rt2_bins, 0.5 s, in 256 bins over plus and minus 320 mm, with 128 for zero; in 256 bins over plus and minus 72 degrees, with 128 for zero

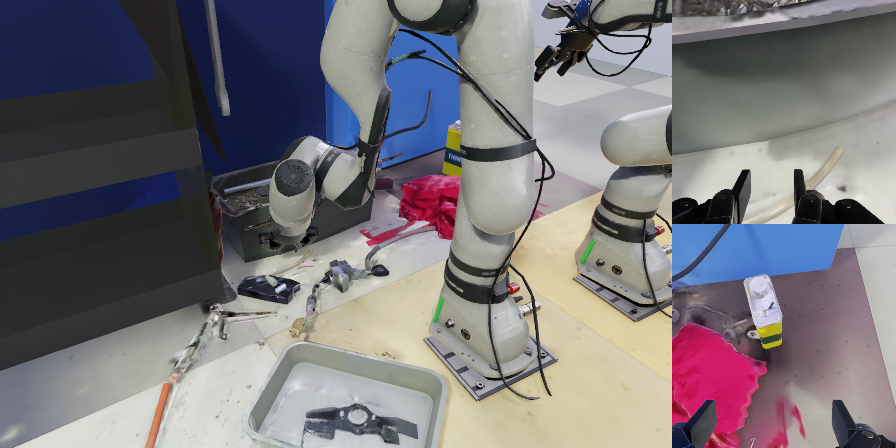R 347 -276 383, 47 -2 -88, 0 -100 2, 89. L 369 478 52, 53 -13 -84, -23 -97 0, 37. Camera -510 787 724, 75 -38 -54, -45 -89 0

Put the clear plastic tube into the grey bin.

0 128 128 128 128 128 128 0 127 118 134 129 113 73 189
